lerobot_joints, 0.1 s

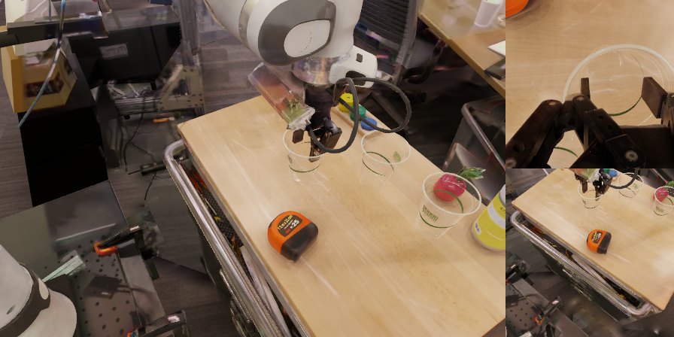R joints 9 10 -5 -123 1 133 3, 558 37 104, -2 -1 -100, 0 100 -1, 54. Camera 234 -357 595, 31 59 -74, 89 -46 0
{"j1.pos": 9.0, "j2.pos": 10.4, "j3.pos": -5.3, "j4.pos": -122.8, "j5.pos": 0.9, "j6.pos": 133.2, "j7.pos": 2.5, "grip.pos": 62}

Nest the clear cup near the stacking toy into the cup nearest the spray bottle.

{"j1.pos": 9.1, "j2.pos": 5.1, "j3.pos": -5.3, "j4.pos": -121.6, "j5.pos": 0.8, "j6.pos": 127.5, "j7.pos": 2.5, "grip.pos": 62}
